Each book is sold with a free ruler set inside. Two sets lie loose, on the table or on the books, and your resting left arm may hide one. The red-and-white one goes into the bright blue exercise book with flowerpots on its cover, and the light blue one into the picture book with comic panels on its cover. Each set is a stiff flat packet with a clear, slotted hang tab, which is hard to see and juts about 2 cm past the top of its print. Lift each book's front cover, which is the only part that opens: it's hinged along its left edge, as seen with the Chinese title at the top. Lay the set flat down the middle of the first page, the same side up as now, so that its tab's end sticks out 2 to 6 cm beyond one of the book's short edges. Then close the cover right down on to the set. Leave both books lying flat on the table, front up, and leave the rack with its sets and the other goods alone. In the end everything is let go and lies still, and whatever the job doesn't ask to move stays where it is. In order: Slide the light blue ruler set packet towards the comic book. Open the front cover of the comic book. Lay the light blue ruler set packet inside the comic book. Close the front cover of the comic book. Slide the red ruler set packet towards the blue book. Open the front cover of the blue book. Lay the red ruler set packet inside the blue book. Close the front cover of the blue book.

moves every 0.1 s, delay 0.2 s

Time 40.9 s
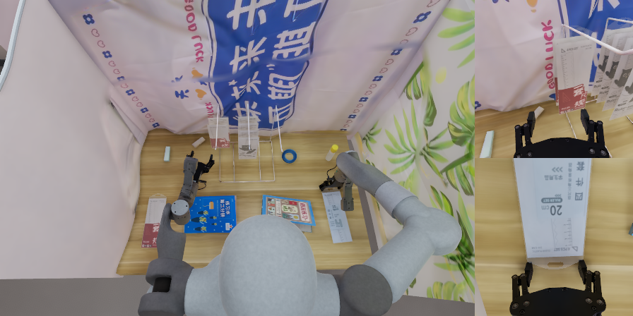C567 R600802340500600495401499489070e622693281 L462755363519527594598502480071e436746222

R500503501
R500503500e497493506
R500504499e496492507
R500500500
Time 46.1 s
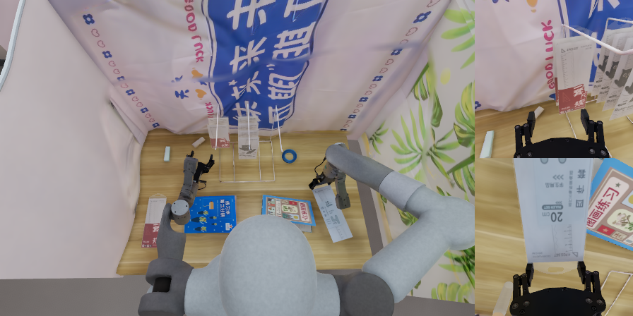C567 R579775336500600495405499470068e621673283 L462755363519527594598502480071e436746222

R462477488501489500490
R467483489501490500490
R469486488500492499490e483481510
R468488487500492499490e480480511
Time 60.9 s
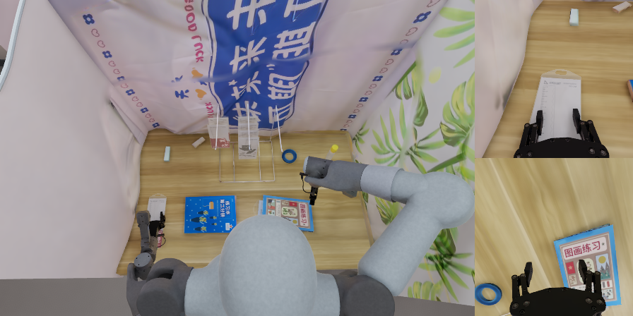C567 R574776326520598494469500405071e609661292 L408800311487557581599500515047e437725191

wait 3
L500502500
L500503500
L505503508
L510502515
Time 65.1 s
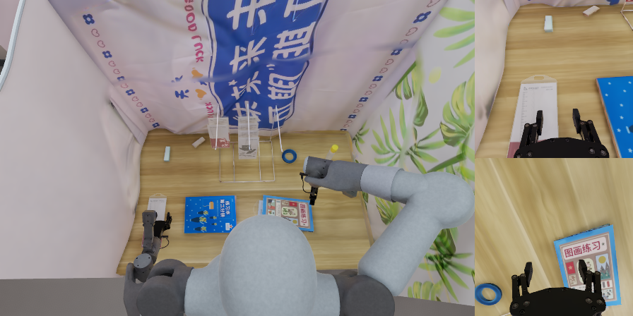C567 R574776326520598494469500405071e609661292 L417793308499558581600500502047e435719186

L493497473
L489501464
L490501465499501501500
L490502466
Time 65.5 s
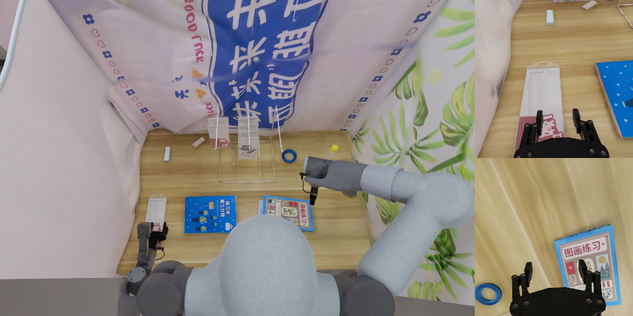C567 R574776326520598494469500405071e609661292 L414793298500558582600500500047e436712182

L490503467
L490506468500501500500
L490507469
L491512475
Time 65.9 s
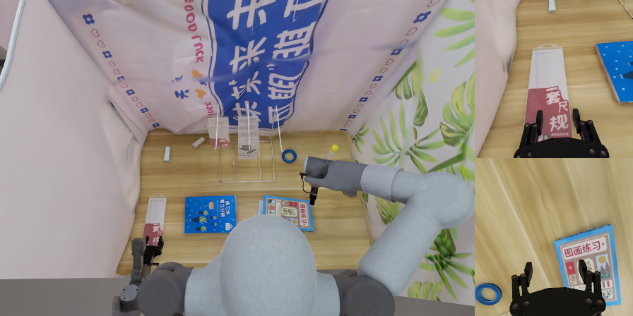C567 R574776326520598494469500405071e609661292 L411794284501558581600500499047e438705178

L493517481
L497513492
L500507500
L501501509
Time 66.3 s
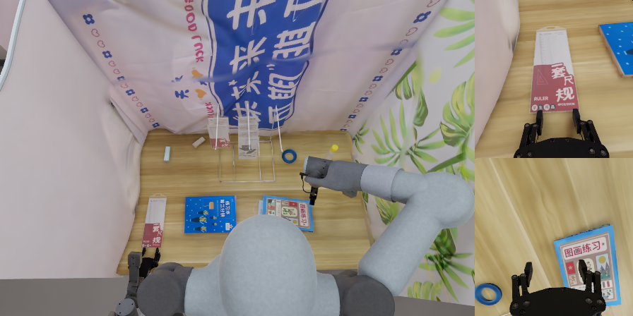C567 R574776326520598494469500405071e609661292 L407800275501559581600500498047e439704177

L501501513
L505501521499503500500
L508501528499504500500
L510501532500504499500
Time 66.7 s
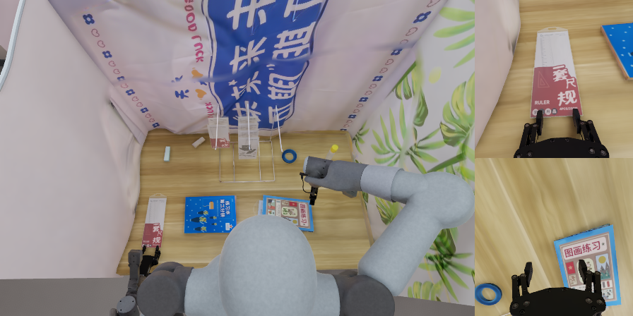C567 R574776326520598494469500405071e609661292 L407801278501558581600501498047e438707179

L510501532500503499500
L509501528500503500500
L508501523
L507501519500502500500
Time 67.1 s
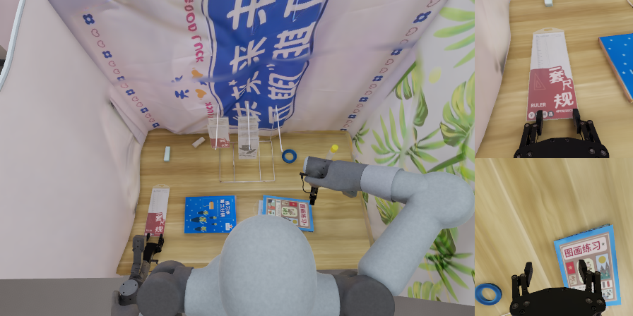C567 R574776326520598494469500405071e609661292 L410801291505558581600500493047e434712182

L505501511
L504501509499502500500
L504501509
L504501509
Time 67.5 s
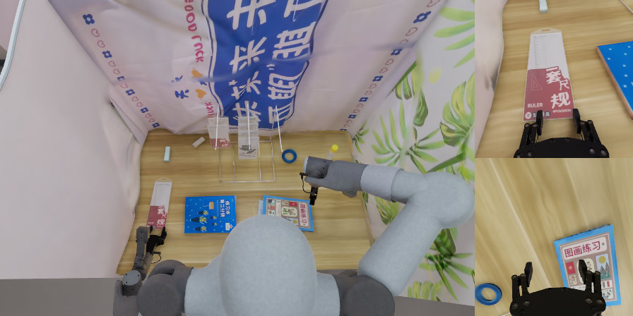C567 R574776326520598494469500405071e609661292 L412801297507558581600501491047e432715185

L504501508
L503501507500501499500
L503501507
L503501506500501500500
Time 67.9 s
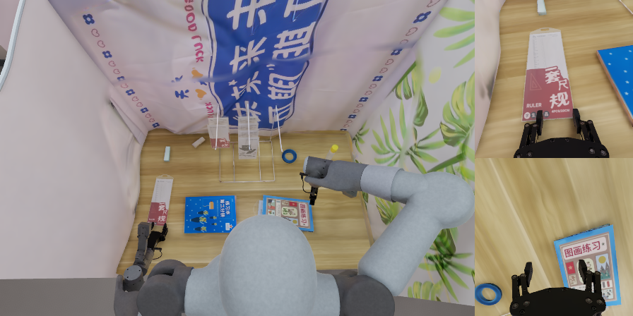C567 R574776326520598494469500405071e609661292 L413801301508558581600501490047e430717187

L503501505
L502501502
hold
hold
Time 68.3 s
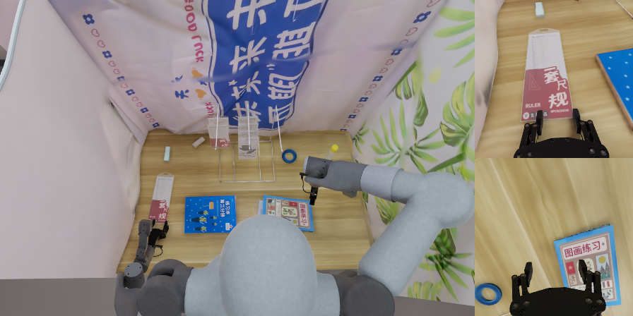C567 R574776326520598494469500405071e609661292 L414801303508558581599500489047e430718188

hold
L501492496499501500524
L500484492500501500524
L508482494504506505516
L518486497506511510500
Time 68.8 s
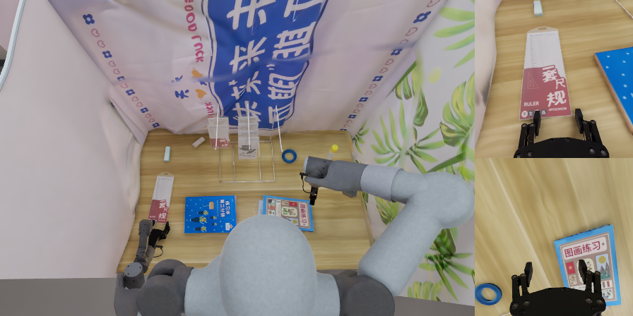C567 R574776326520598494469500405071e609661292 L414800302509559580599500489060e430717187

L526491498507513510500
L529493499507514509500
L530495498506515508500
L530494498507515507500
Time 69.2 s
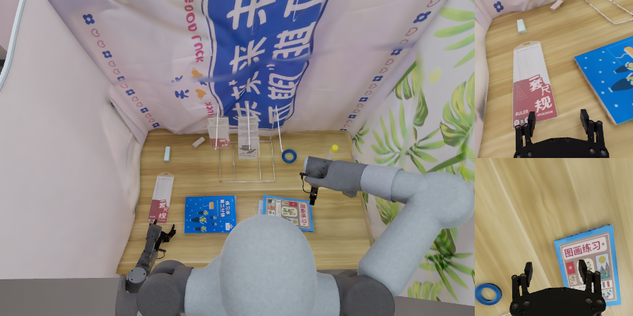C567 R574776326520598494469500405071e609661292 L422795300515554583595515474070e430713185

L530494498506516507500
L530496497505516506500
L530495498505517505500
L530495498505517505500
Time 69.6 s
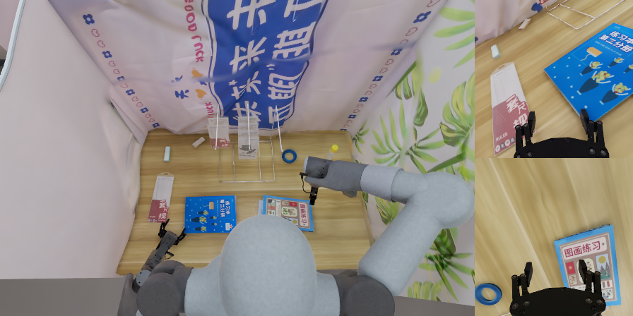C567 R574776326520598494469500405071e609661292 L434794299528550582585528454070e428712185

L529495498505517506500
L529494498504517505500
L530493499504518505500
L529493499504518505500
